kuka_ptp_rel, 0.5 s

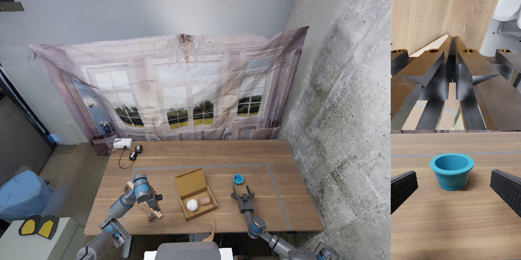R joints 122 -48 -147 -102 -18 52 78, 576 -363 50, 94 -6 -34, -6 -100 1, 86. L joints -128 -92 138 -114 -39 130 2, 391 170 169, 2 -10 -99, -96 -26 0, 0. Camera -67 -7 1304, 69 -4 -72, -5 -100 1

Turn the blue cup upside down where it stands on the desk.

R: PTP_REL {A1 1.29, A2 -4.83, A3 1.19, A4 10.23, A5 -1.14, A6 -6.02, A7 -0.41}
R: GRIP(93.4)
L: GRIP(0.2)
